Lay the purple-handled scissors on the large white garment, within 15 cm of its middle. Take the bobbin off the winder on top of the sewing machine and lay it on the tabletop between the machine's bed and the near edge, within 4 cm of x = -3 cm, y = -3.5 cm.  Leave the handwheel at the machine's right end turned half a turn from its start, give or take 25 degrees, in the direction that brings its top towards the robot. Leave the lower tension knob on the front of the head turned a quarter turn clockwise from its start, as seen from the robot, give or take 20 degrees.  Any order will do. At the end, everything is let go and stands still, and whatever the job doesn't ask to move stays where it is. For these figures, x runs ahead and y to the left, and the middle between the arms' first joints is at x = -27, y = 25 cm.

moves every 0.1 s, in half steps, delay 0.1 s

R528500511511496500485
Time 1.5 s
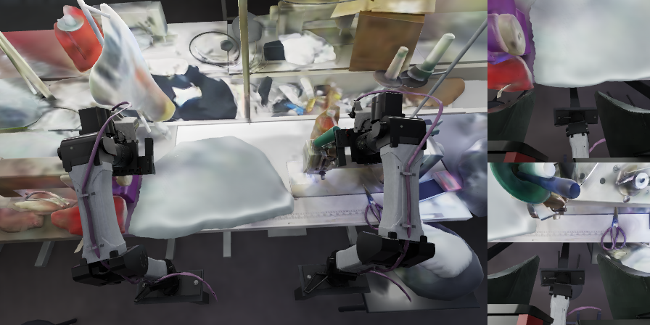C557 R578662352495590543600502507087 L419657345499587549600500503087

R555502525522490500485
R557498524525488502491
R554490522529480503484
R553484528535476504484
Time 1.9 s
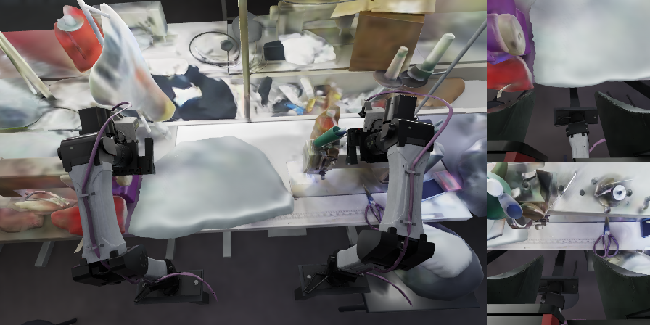C557 R588665357495587549600502507069 L419657345499587549600500503087

R543484526532476502491
R534490533531474504488
R527490544530472506489
R528496546527474507493
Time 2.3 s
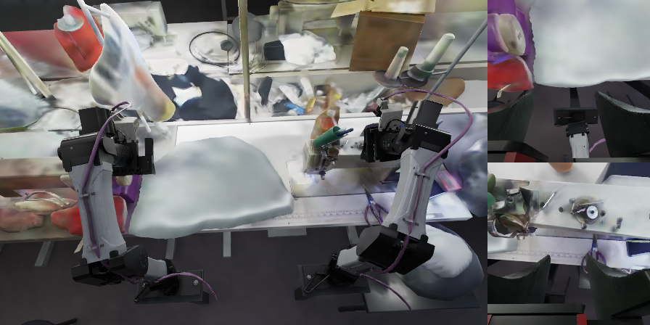C557 R599665363489577563599500516047 L419657345499587549600500503087

R511500535517480507500
R507502531515482506489
R507498531515486506489
R514498529515488506493
